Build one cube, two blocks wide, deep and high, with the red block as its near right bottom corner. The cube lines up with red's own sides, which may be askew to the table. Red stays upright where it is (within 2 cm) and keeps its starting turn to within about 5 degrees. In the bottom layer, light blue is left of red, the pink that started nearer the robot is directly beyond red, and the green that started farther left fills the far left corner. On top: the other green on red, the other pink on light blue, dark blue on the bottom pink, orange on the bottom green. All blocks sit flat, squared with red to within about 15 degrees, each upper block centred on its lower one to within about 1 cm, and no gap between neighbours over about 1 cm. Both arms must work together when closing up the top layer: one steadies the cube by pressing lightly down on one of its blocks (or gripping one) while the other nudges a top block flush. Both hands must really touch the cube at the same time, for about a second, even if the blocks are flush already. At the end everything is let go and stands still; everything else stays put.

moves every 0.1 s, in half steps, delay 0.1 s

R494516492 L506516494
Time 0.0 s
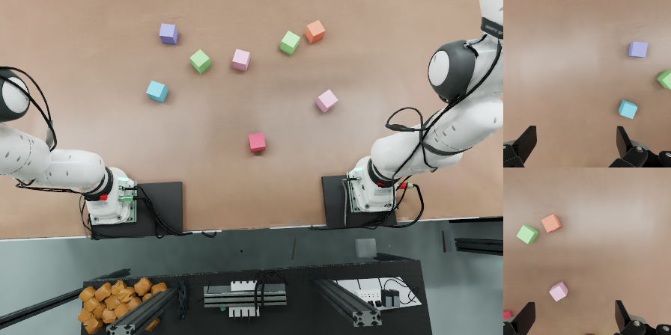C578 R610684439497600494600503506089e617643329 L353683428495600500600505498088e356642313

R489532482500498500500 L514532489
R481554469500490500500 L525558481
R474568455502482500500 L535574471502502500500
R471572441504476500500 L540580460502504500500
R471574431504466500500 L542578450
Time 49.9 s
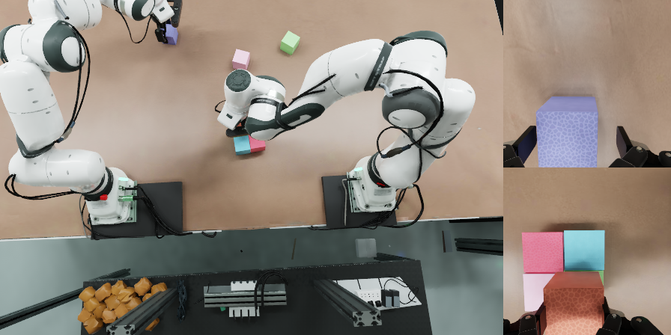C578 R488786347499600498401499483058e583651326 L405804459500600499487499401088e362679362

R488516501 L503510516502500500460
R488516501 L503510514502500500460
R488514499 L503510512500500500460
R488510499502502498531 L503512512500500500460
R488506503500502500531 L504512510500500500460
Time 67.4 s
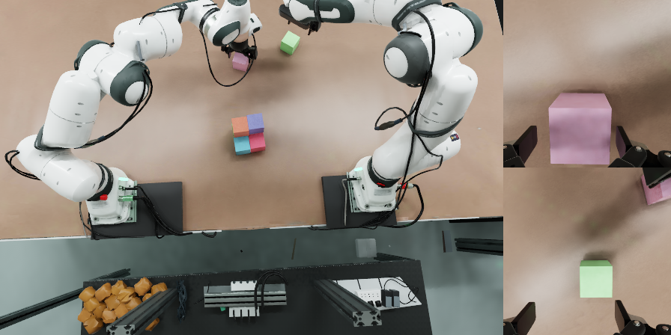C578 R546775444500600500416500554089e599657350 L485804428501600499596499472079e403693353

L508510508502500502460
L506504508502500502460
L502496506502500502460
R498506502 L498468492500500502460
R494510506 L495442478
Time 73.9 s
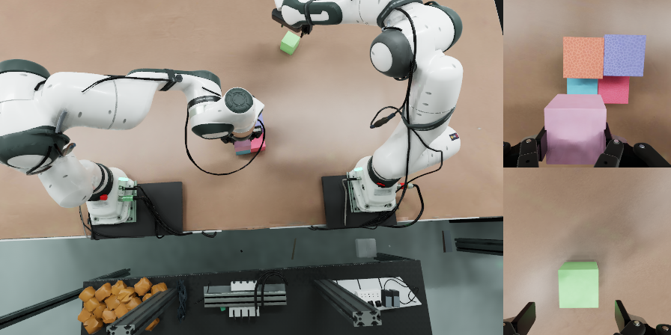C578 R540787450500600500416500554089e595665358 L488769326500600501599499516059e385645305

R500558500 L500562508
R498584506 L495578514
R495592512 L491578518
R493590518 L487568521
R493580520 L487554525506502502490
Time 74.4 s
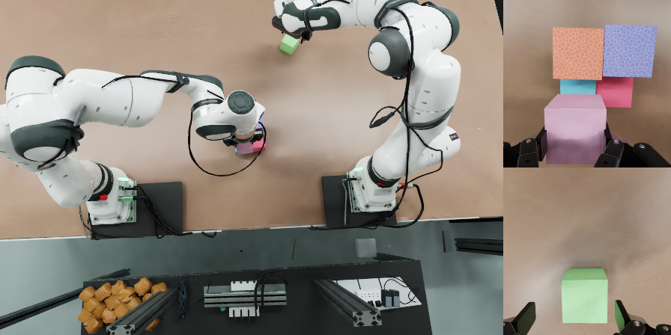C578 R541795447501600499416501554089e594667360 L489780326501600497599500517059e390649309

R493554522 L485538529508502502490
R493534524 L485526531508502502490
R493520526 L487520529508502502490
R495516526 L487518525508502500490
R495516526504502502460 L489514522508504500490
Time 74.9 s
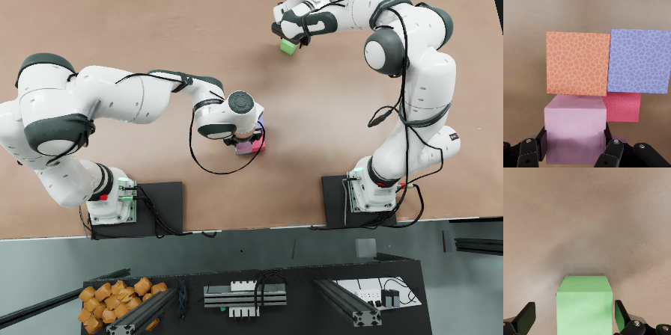C578 R541802446501600498416501554089e593670362 L489786329500600497598500518059e393651312

R495516526504502502460 L489510518508504500490
R495516522502502502460 L487508513508504502490
R495516518500502500460 L487506513508504502490
R496506510500502500460 L487504513508504502490
R498500504500500500460 L487504513508504502490
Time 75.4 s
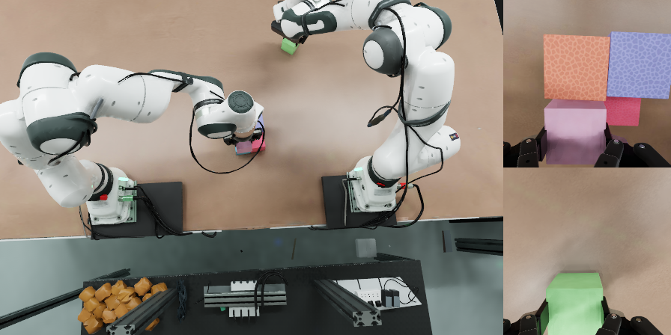C578 R541802449500600500416500554058e593671363 L489787330501600497598500518059e394651313

R497474488498500500460 L490504510506502502490
R495446476 L492502506
R490432450498502500490 L494502500502500500530
R485422421498504498490 L496500498502500500530
R489432419 L498498498502500500530
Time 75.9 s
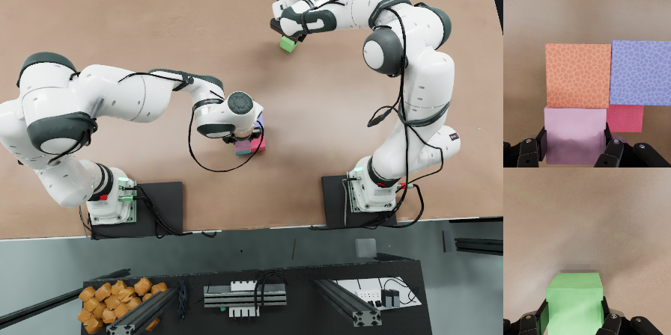C578 R539800450499600501416499555058e593671363 L487788332500600500599500516059e394652313

R494438402496506498490 L500490498502500500523
R497444392496508498490 L500484498500500500510
R497448382496512498490 L500454500
R493446376498516498490 L500424502
R491444374498520500490 L478404493
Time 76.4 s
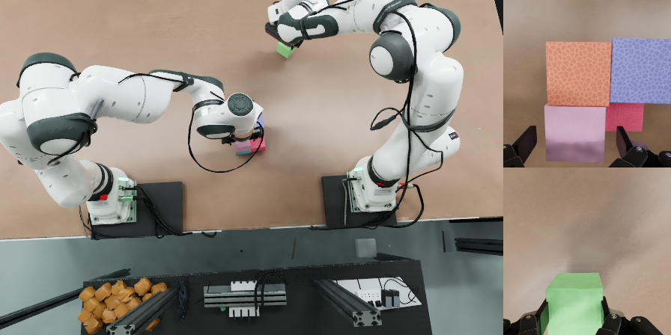C578 R534793438500600500420500560058e593663355 L488787331500600500599500516088e393651312

R491444376500520500490 L457396480496500500500
R493446376500522502490 L432418461486500497500
R493446376500524502490 L408446450480502497500
R493448378498524502490 L394470451476504497500
R493448376498524504490 L388486453474504497500
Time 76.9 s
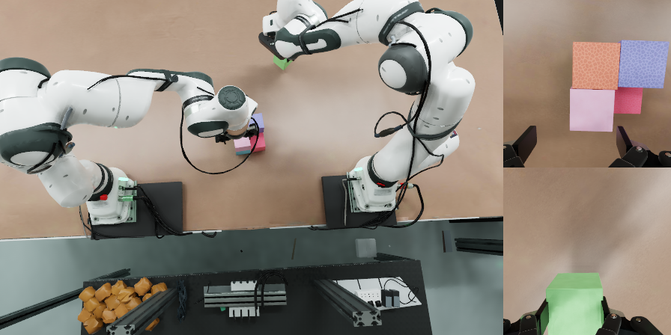C578 R530787422501600501427500569058e594656346 L483775329501600498598499518088e385646306

R493448376498524504490 L392490453474504495500
R495450378498524504490 L398490452474502493500
R495450378500524504490 L402490452476502493500
R495450380500524504490 L404488452478502493500
R495452380500524504490 L410486456484504493460
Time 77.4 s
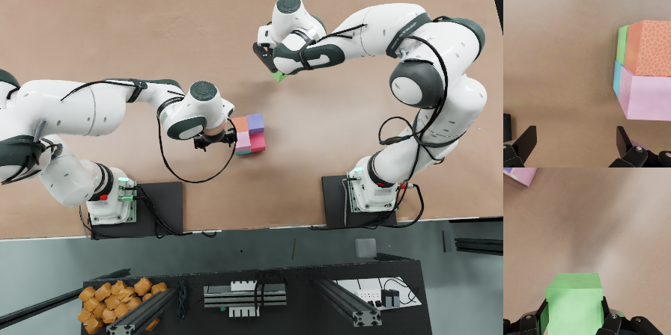C578 R525781404501600500439500579058e595649334 L464777320501598482598502518088e373641298

R495452380498526504490 L416484458488504493460
R497452380498526502490 L441482469492504494460
R499452380498526502490 L465480476494502494460
R503452380498524502490 L485478483494502494460
R505454380498524500490 L495480484494504494460
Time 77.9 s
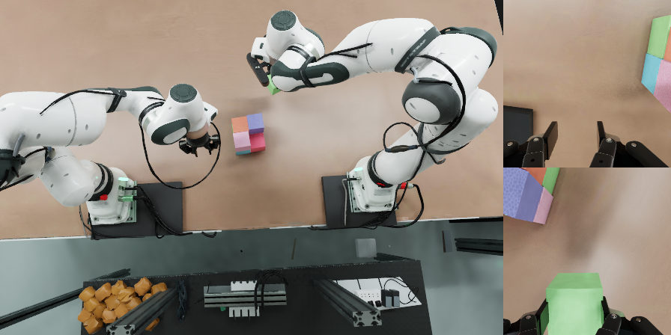C578 R519776387500600501452499588058e598645324 L452777317502598479598502518041e365640291

R507456380498524500490 L499482484492504494465
R507458380498524500490 L499482484492504494480
R507464378498526500490 L499484486494502494492
R507470378498526500490 L498488492
R509474380498524500490 L496492498
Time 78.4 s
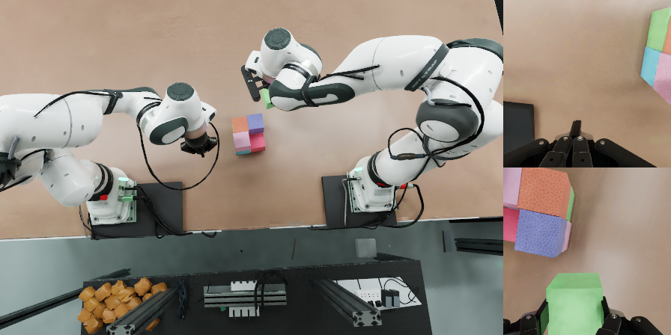C578 R514771369500600501465499594058e601642315 L452775315504597477599500517000e363639290

R509478382498522500490
R509480384498522500490
R511482388498522500490
R511484390498518500490 L502504500
R514484401498514500490 L504504500
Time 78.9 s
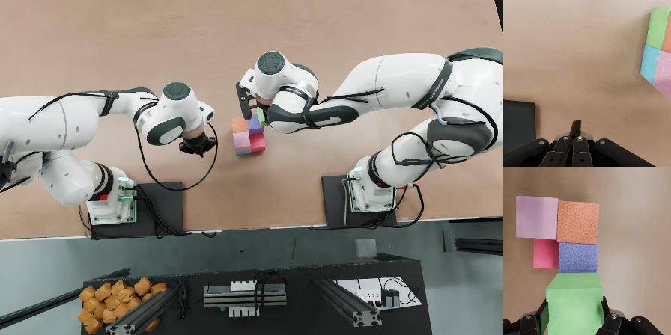C578 R509770351500600501478499598058e603641309 L451774314505597477599499517000e361639289

R516484413498510500490 L504504500
R519484425500508500490 L504504500
R523486439500506500490 L504504500
R526486449 L504502500
R526486455 L504502500
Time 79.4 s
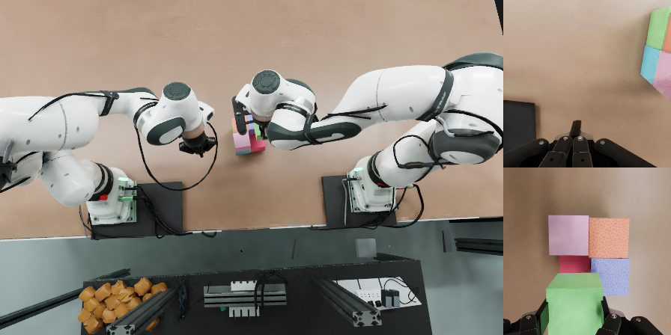C578 R506769338500600500482499598058e603641305 L451774315504597477599499517000e361639288

R528486461 L504502500
R528486461 L504502500
R528486463 L504502500
R528486463 L504502500
R528486463 L504502500
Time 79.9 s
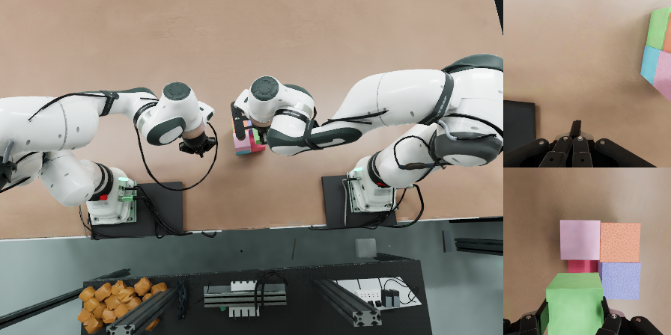C578 R506769334500600500482500598058e603641304 L451774314504597477599499517000e361639288

R529486469 L504502500
R531486475 L504502500
R533486481 L504502500
R533488483 L504502500
R529486487 L504502500
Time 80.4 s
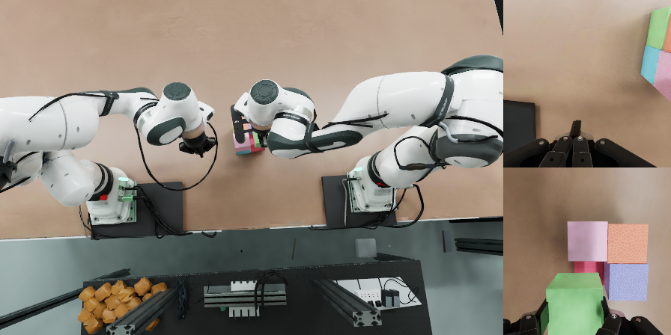C578 R506770331500600499483501599058e604641303 L451775314504597477599500517000e361639289

R518482493 L504502500
R508482498 L504500502
R500486502
R496494504
R494500502
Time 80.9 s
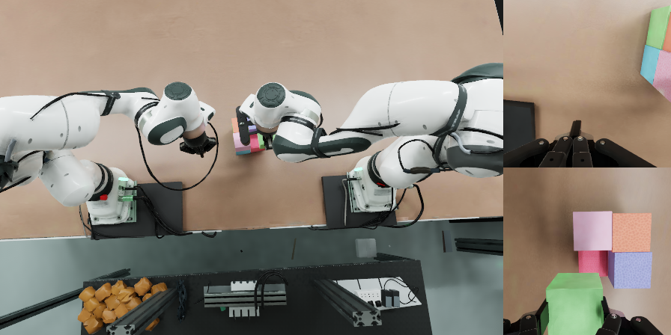C578 R510767330500600501484499599058e608640299 L451775314504597476599500517000e362639289

R494504502
R496504502
R496504502
R496504502
R496504502
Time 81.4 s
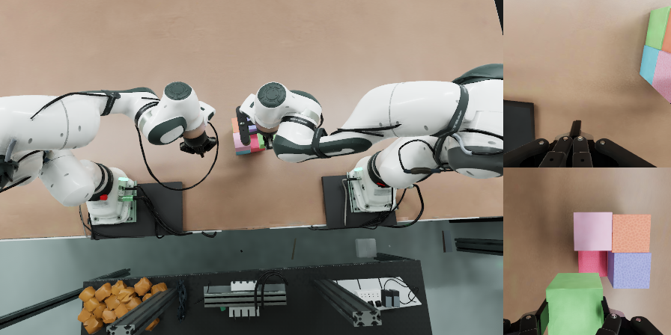C578 R510767330500600501483499599058e609640299 L451775315504597476599500517000e362639289

R496504502
R496504502
R496504502
R488522499
R480538499
R474560501498502500490
R470576503
R470576507
R472570507
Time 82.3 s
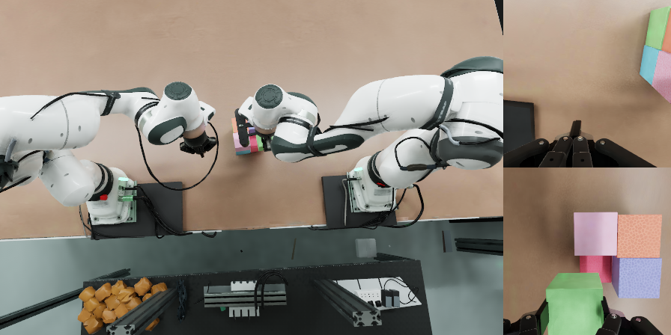C578 R508774329500600499483501599058e603641304 L451775315504597476599500517000e362639289

R470554507
R466538507
R466528507506504502490
R466524507506504502490
R474518505506502502490
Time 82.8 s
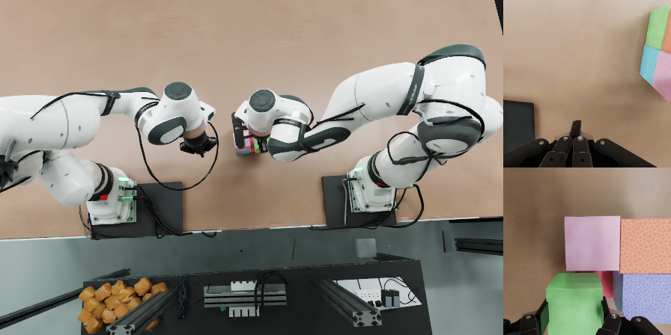C578 R505784330501600498484502599058e595643312 L451775315504597476599500517000e362639289

R480514505
R484510503
R486506505506502502490
R488502505506502502490
R488502505506502502490
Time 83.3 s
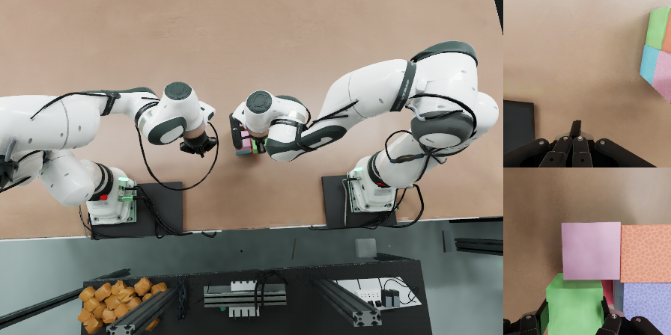C578 R504786330501600498484503599058e593644314 L451775315504597476599500517000e362639289

R488502505506502502490
R490502506506502502490
R490504502504500502514
R492504500502500502509
R496502498500500500509
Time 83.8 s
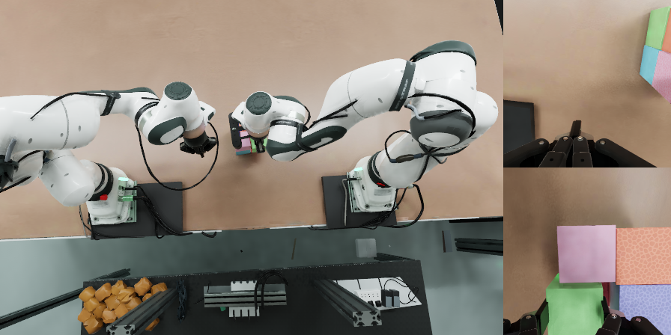C578 R503786331500600500485500599061e593644315 L451775315504597476599500517000e362639289

hold
hold
hold
hold
hold
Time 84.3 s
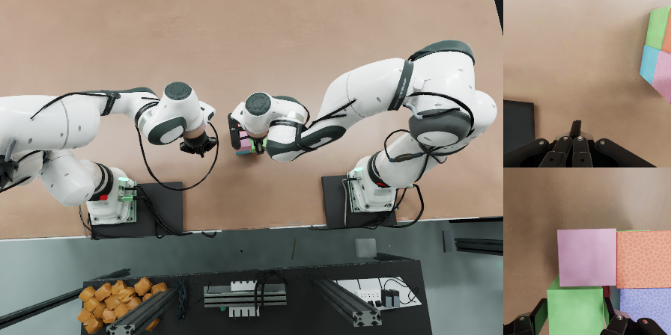C578 R502786331500600500485500599067e592645315 L451775315504597476599500517000e362639289

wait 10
R500494500
R500488500
R500478500
R500468500
R502464500
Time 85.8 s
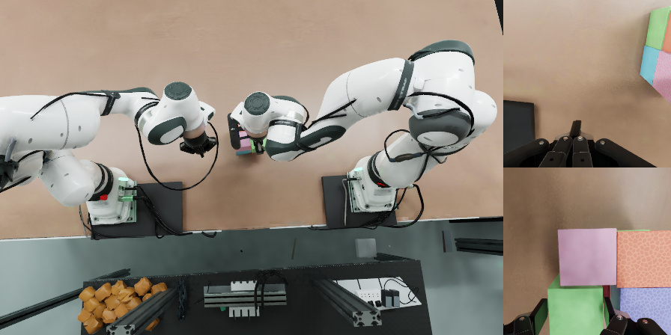C578 R502786331501600500485501599067e592645315 L451775315504597476599500517000e362639289

R504462500
R508466498
R510472496
R510476492514500505500
R511480486530500507500
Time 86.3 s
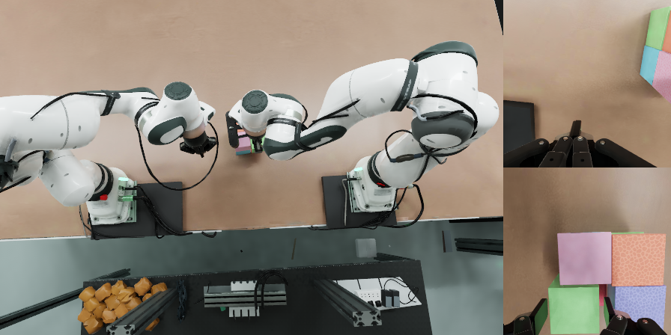C578 R501782331501600501485500599067e593644314 L451775315504597476599500517000e362639289

R513482485544500510500 L514500511
R515484477550500512500 L529500521
R517484475550498512500 L552500538
R517482477550498512500 L572500551
R515486485544498512500 L590504560
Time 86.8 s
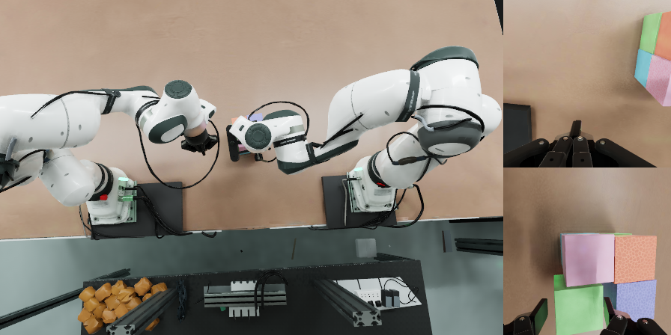C578 R501782329499597524485476596067e594644311 L453774316506597477599498517000e362639289

R516492493540500510500 L597510562496500506500
R516496497536500508500 L598514560496498506500
R514510503524500505500 L598516558494498508500
R510524502512500503500 L596514558494498508500
R508536504 L592512556494498508500
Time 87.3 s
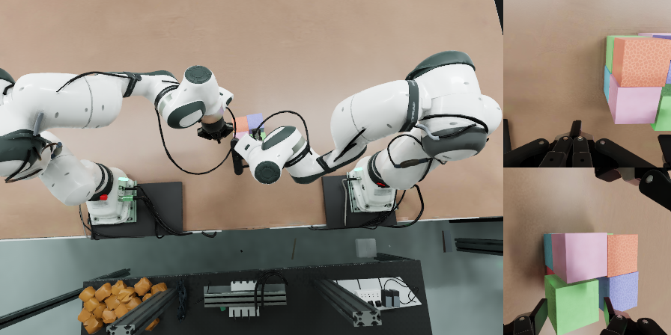C578 R501781329493587549487450586067e594643308 L468773328507597479599497515000e374642301

R506534502 L594510558494498506500
R506528498 L594510558496498506500
R504518496 L590510558496498506500
R500512496 L588510558496496506500
R500508496 L582510552496496508500
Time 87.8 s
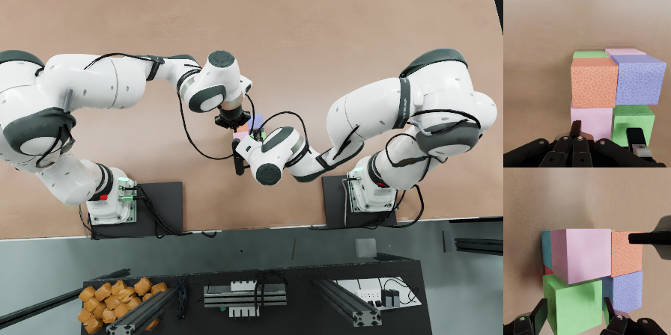C578 R502784330493586550487449585067e591644310 L483773339507597478599497515000e385647312

R500508496 L574512547496496508500
R500508496 L564512539498498506500
R500508494 L553512530498498506500
R498506492 L543512524498498506500
R498504492 L537510518498498508500
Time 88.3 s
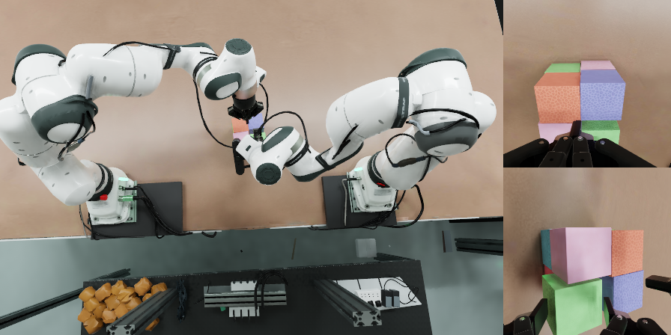C578 R503785330493586550487449585067e591645311 L493773347507597477599497515000e392653319

R498500496 L533508515500496508500
L531508513500496506500
L529510513500498506500
L525512513500498506500
L525512513500498506500
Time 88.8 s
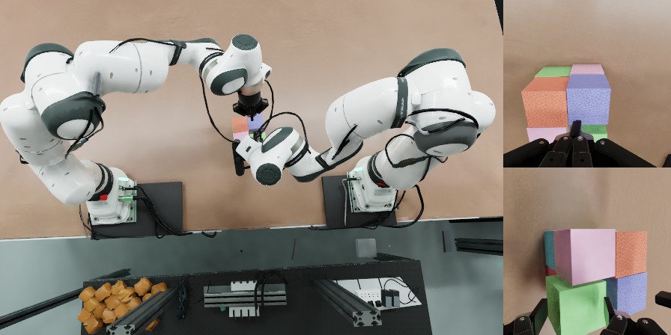C578 R502785329493587549487450586067e591645311 L497773349507597477599497515000e395655321

L522512509500498506500
L518512505500498508500
L514512503500498508500
L512510501500496508500
L510510500500496506500
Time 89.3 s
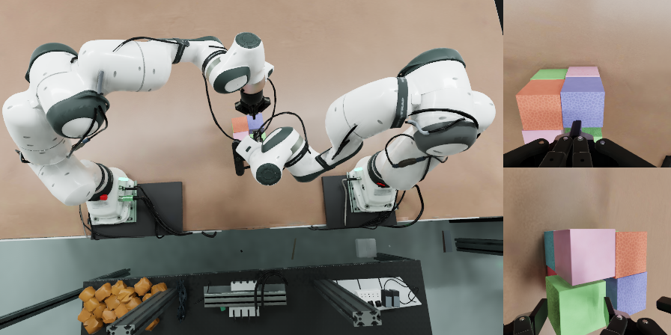C578 R502785329493587549487450586067e591645311 L499773351506597477599497515000e396657322

L510510500500498506500
L510510500
L508508500
L506504502
hold
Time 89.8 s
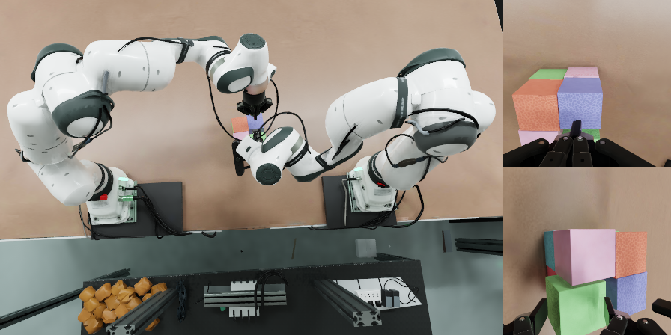C578 R502785329493587549487450586067e591645311 L500775351504597476599500516000e398658323

hold
L496496500
L496496498
L496498498
L496498498
L496498498
L496498498
L496498498
L498512500
L500528502
R500498502 L500540502
R500498504 L502550502
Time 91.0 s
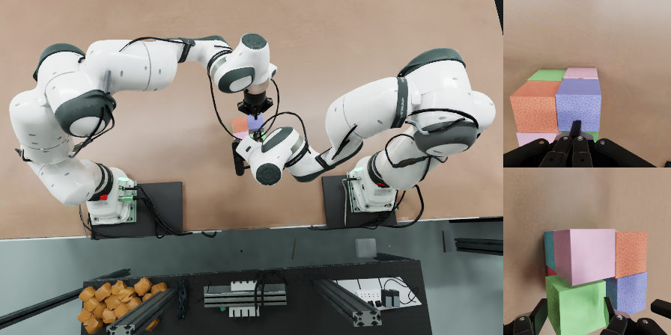C578 R502785329493587549487450586067e591645311 L500776351503597476599501516000e399659324

R500498506 L502550502
R500498510 L502546502
R499500512 L502536502
R499500514 L502526502
R497500514 L502518502
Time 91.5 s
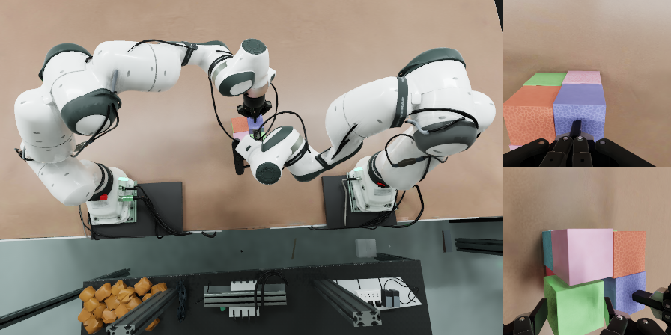C578 R502785330493587549488450586067e591645311 L500782351503597476599501516000e400661325

R497500514 L502512502
R495500514 L502512504
R495500514 L502512504
R495500514 L502512504
R497502514 L502510502
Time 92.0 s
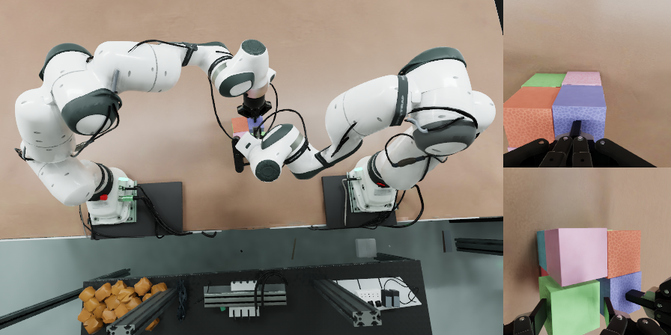C578 R502785332493587550488450586067e591645311 L500782351503597476599501516000e401661325

R497502512 L502508500
R497502512 L502506500
R497502512 L500504500
R495502514
R495502514
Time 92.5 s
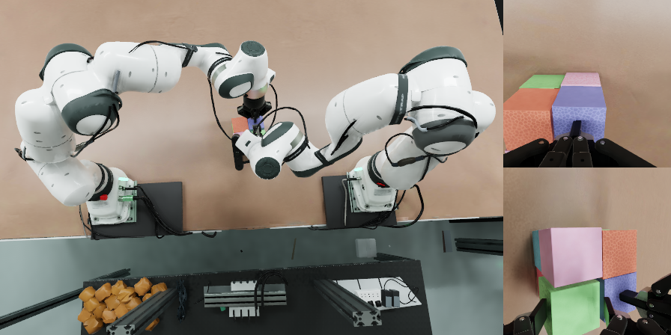C578 R502785334493586550488450586067e591645312 L500783351504597477599500516000e401661325

R495504514
R496504510
R498504508
R498504506
R498506504
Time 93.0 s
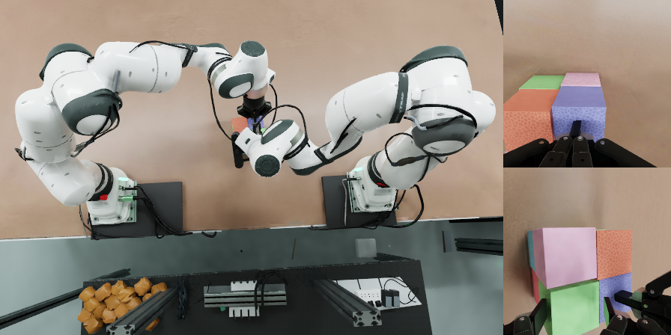C578 R502784336493586550488450586067e591645312 L500783351504597477599500516000e401661325

R498506504
R496506506
R498506504
R498506504
R498506502
R498506502
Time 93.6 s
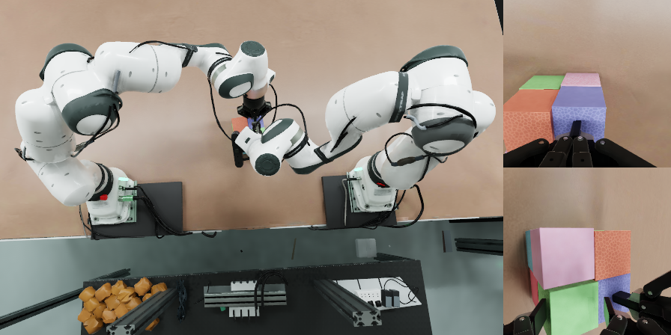C578 R501785336493586550487450585067e591645312 L500784351504597477599500516000e401661325

R498506500
R498506500
R498506500
R498506500
R498506500
R498506500
R498506500
R498506500
R498504500
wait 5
